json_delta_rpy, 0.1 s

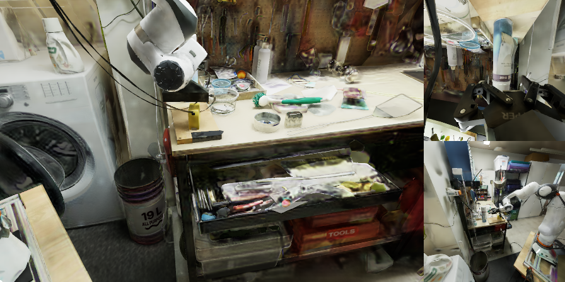R 680 158 168, 66 72 -20, -73 68 1, 89. Camera 154 -569 416, 56 63 -54, 75 -66 -1

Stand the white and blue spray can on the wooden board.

{"arm": {"position": {"x": 0.2, "y": -0.4, "z": -0.4}, "rotation": {"roll": -0.1, "pitch": -0.1, "yaw": 0.1}}}
